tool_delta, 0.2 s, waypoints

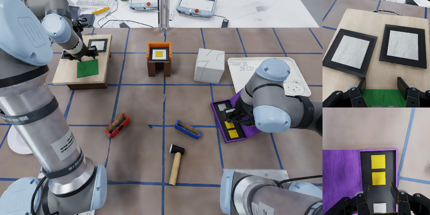R 305 657 312, 0 100 0, -98 0 -18, 44. L -377 604 626, -11 88 46, 97 0 24, 62. Camera 725, -1 87 49, 100 1 0

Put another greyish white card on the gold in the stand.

R500500500500500500500 L494501497499499500499
